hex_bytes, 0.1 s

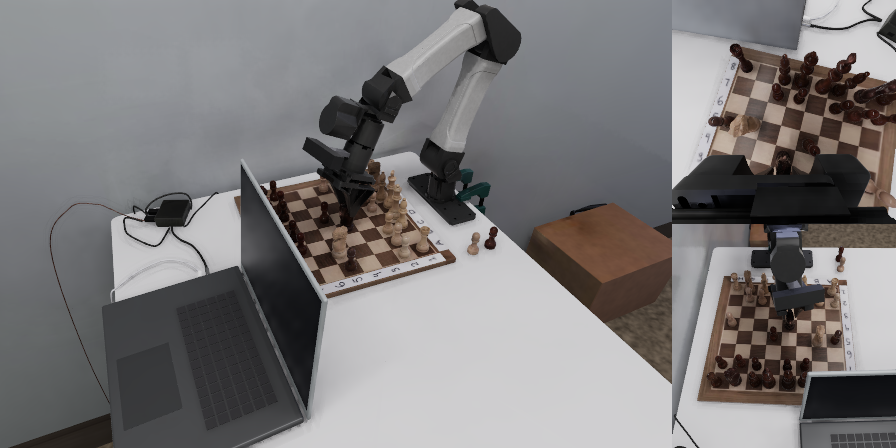R 27 581 786, -37 89 -27, -59 0 81, 28. Camera 644, 0 62 78, 100 0 0

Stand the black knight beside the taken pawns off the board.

8008008007EF8077F79DC
